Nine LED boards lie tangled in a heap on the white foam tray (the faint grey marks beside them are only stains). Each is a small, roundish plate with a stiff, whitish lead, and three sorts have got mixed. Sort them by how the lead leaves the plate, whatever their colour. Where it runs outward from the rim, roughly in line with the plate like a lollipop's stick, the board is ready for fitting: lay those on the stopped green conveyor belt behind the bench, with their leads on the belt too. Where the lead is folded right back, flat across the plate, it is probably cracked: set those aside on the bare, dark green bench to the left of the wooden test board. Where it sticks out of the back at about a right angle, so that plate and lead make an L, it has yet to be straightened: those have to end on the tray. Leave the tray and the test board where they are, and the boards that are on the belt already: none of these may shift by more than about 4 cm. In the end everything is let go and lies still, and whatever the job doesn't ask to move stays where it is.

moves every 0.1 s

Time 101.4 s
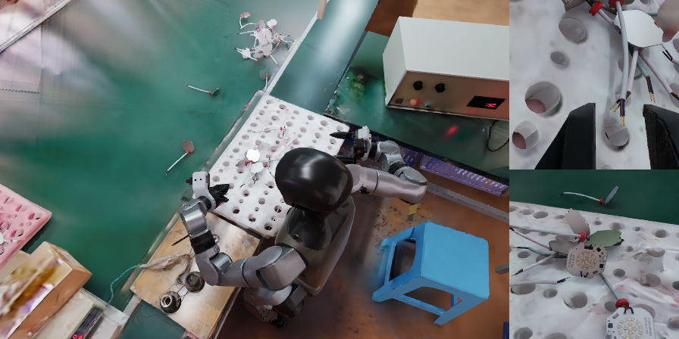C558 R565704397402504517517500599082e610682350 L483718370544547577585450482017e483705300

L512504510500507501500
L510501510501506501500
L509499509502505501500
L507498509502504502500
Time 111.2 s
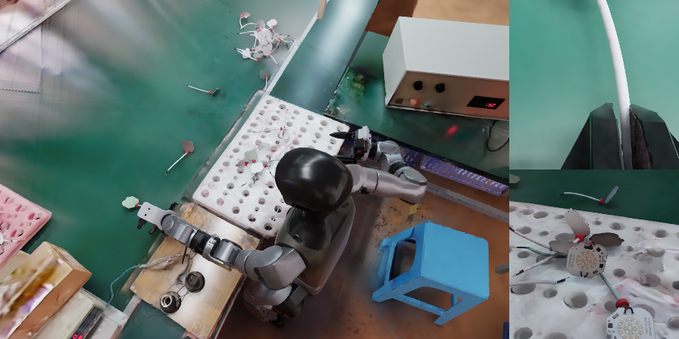C558 R565704397402504517517500599082e610682350 L423742356440560553544469584004e489708310

L499506504498502502500
L499505504498502502500
L498506503498501502500
L498504502498501503500
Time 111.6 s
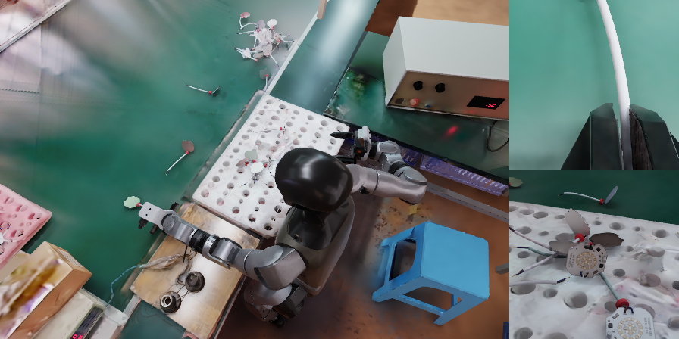C558 R565704397402504517517500599082e610682350 L423744357441560554544468584004e488707311

L498501501498502503515
L499499500498502503515
L500499501497502502509
L499499500497501502500
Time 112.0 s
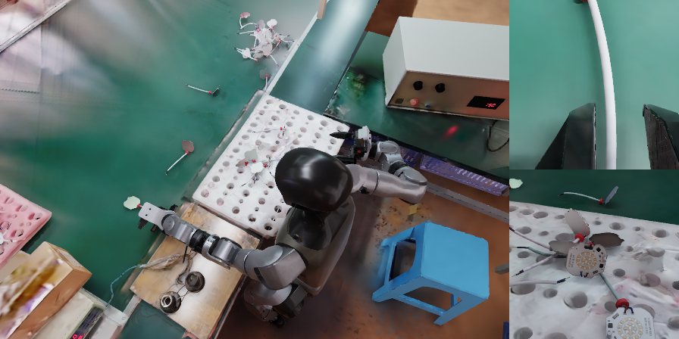C558 R565704397402504517517500599082e610682350 L422744357440559554544469584017e488707311

L500500500497501502500
hold
hold
hold
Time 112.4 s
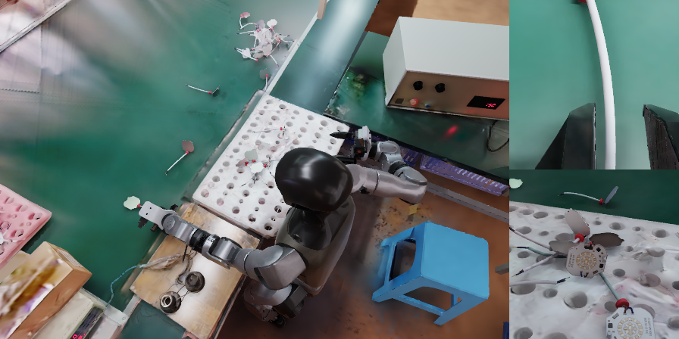C558 R565704397402504517517500599082e610682350 L422744357440559553546471584017e488707311

hold
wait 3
L502486494
L504471488
L511459490500504500500
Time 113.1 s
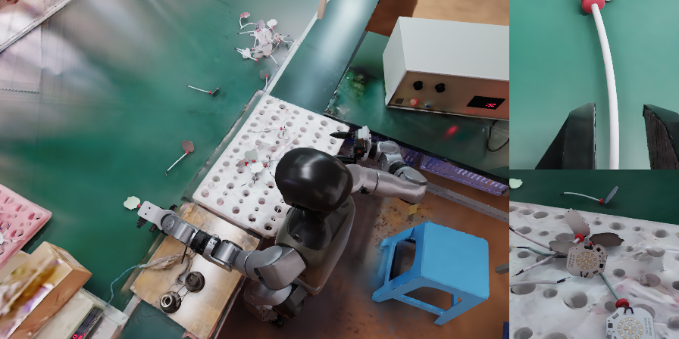C558 R565704397402504517517500599082e610682350 L423738354439560553546473584017e489708309

L517456494500508500500
L520470504498514501500
L521485515496519501500
L524495521495523501500
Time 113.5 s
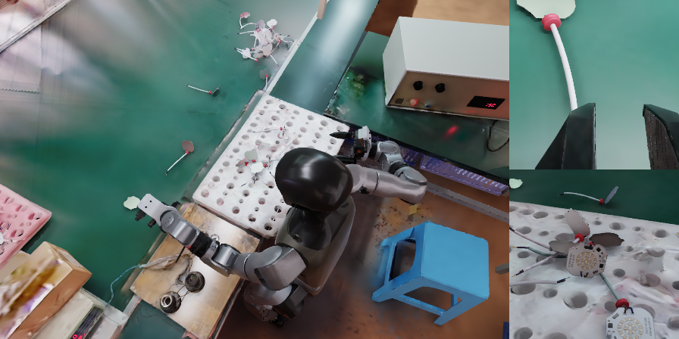C558 R565704397402504517517500599082e610682350 L428728356447560560560477576017e488708307

L526496523495523502500
L529497522495523502500
L530495521495523502500
L530493520496523502500
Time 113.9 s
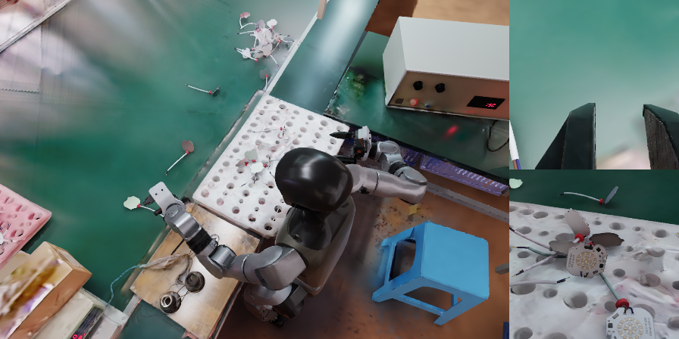C558 R565704397402504517517500599082e610682350 L438727363463564568580485558017e485706305

L532494519496523502500
L533495518496522501500
L534494517495522502500
L534494515495522502500
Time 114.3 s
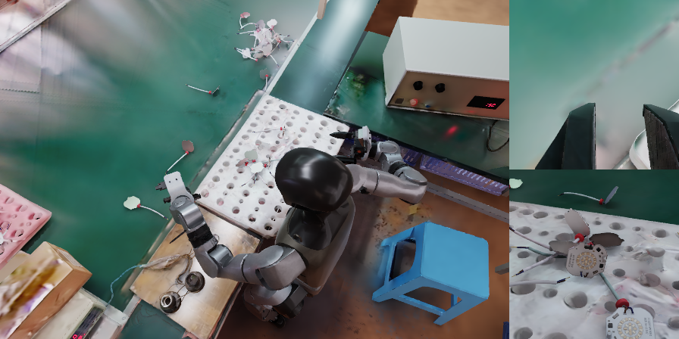C558 R565704397402504517517500599082e610682350 L449725370480567571593491534017e483703305

L535494514495522502500
L536494513495522501500
L536494512496521501500
L536494510496521501500
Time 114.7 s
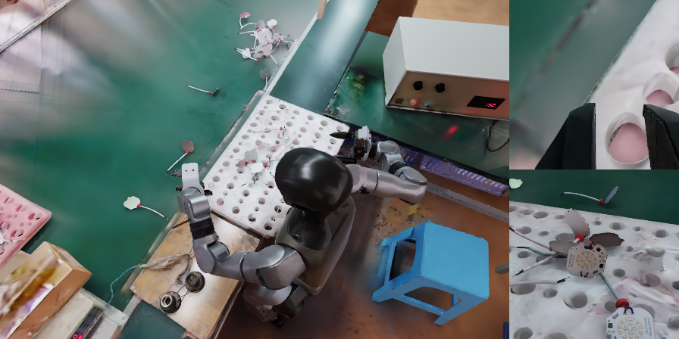C558 R565704397402504517517500599082e610682350 L462724374497572569600496508017e481699307

L537494509495521501500
L537493508495521501500
L537494506495521501500
L537494504495521501496
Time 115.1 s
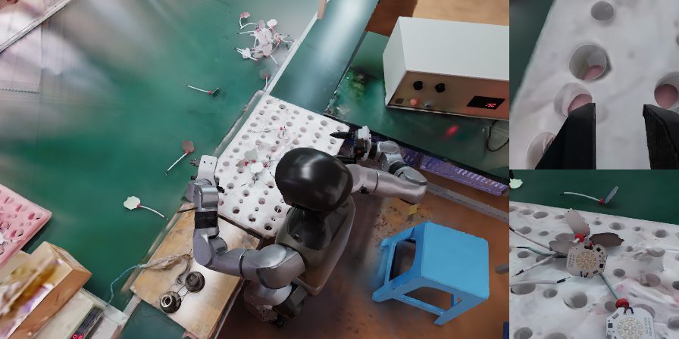C558 R565704397402504517517500599082e610682350 L474722377511576563599498484017e479695309

L537493504496521501500
L535493503497519501500
L531493501497517500500
L525493500498513500500
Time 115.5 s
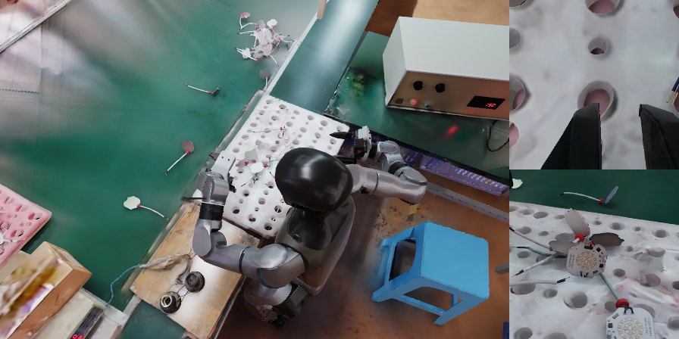C558 R565704397402504517517500599082e610682350 L487721378525581553591500458014e479691313

L514493501499507499500
L511494501500506499500
L510493501500505499500
L511493501500505499500
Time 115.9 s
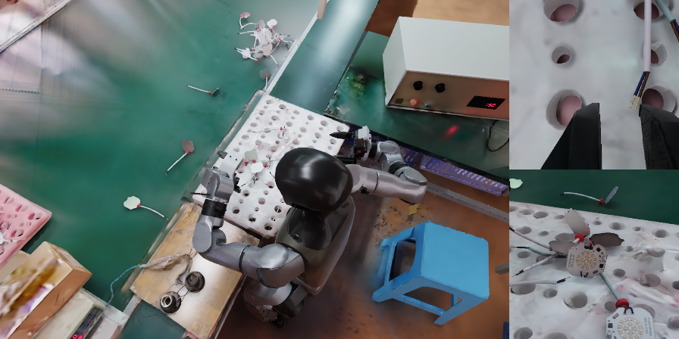C558 R565704397402504517517500599082e610682350 L492721377528583548587499450014e479689314

L510492501501504499500
L507493501501503499500
L506493501501503498500
L505493502501503498500
